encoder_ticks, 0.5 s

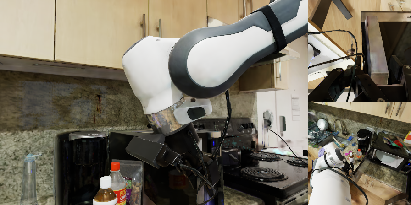R joints -25 -3 44 -117 -16 92 146, 437 71 218, -26 -42 -87, 85 -53 0, 50. Camera 316 530 390, 47 -88 5, -88 -47 -1
1760,2013,2554,716,1863,3098,3707,50

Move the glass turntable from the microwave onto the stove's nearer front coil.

1762,2023,2552,726,1862,3092,3713,50
